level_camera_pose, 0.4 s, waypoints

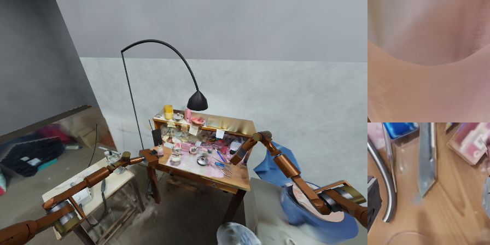R 346 674 577, -20 95 24, 67 -4 74, 47. L -195 732 697, 71 34 62, 66 -1 -75, 44. Base. Camera 875, 0 52 85, 100 0 0
R586669394480595524567496574047 L451683424571534562566499425044 B500500500

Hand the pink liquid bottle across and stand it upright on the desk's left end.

R586669394479595524567496574046 L452683425571535562566499425033
